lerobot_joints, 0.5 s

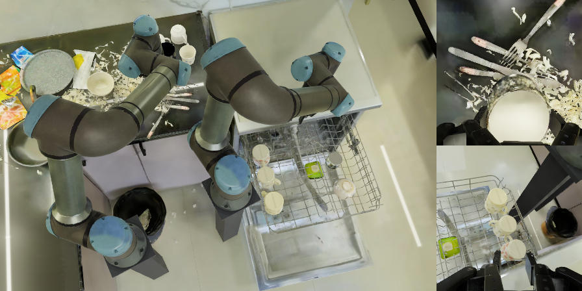R joints 5 -80 119 -105 -99 -49, 123 -555 67, -19 41 -89, 58 78 24, 33. L joints 42 -64 95 -121 -91 -33, 512 -168 95, 0 0 -100, 25 97 0, 79. Camera -331 16 1489, 32 -17 -93, -47 -89 0
{"right_j1.pos": 5.1, "right_j2.pos": -79.7, "right_j3.pos": 119.1, "right_j4.pos": -104.6, "right_j5.pos": -99.3, "right_j6.pos": -48.6, "right_grip.pos": 38, "left_j1.pos": 41.7, "left_j2.pos": -64.4, "left_j3.pos": 94.7, "left_j4.pos": -121.0, "left_j5.pos": -90.7, "left_j6.pos": -33.2, "left_grip.pos": 90}

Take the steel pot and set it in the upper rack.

{"right_j1.pos": 8.0, "right_j2.pos": -77.6, "right_j3.pos": 114.2, "right_j4.pos": -96.7, "right_j5.pos": -98.4, "right_j6.pos": -42.3, "right_grip.pos": 38, "left_j1.pos": 41.5, "left_j2.pos": -67.3, "left_j3.pos": 98.9, "left_j4.pos": -129.2, "left_j5.pos": -94.1, "left_j6.pos": -36.7, "left_grip.pos": 45}
